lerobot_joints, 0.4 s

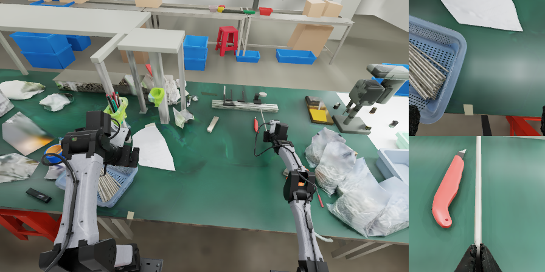R joints 1 170 155 -15 -3 -4, 745 -292 58, 87 6 -49, 8 -100 3, 6. L joints 13 77 100 -84 5 11, 277 364 320, 48 3 -88, 2 -100 -2, 94. Camera -117 62 877, 70 3 -72, 8 -100 3
{"right_j1.pos": 0.7, "right_j2.pos": 169.6, "right_j3.pos": 155.5, "right_j4.pos": -15.0, "right_j5.pos": -2.9, "right_j6.pos": -3.5, "right_grip.pos": 6, "left_j1.pos": 13.3, "left_j2.pos": 77.2, "left_j3.pos": 99.6, "left_j4.pos": -83.7, "left_j5.pos": 5.3, "left_j6.pos": 10.9, "left_grip.pos": 100}

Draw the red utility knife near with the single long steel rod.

{"right_j1.pos": 0.8, "right_j2.pos": 169.0, "right_j3.pos": 155.7, "right_j4.pos": -12.6, "right_j5.pos": -4.2, "right_j6.pos": -3.3, "right_grip.pos": 0, "left_j1.pos": 13.3, "left_j2.pos": 77.2, "left_j3.pos": 99.6, "left_j4.pos": -83.7, "left_j5.pos": 5.3, "left_j6.pos": 10.9, "left_grip.pos": 100}
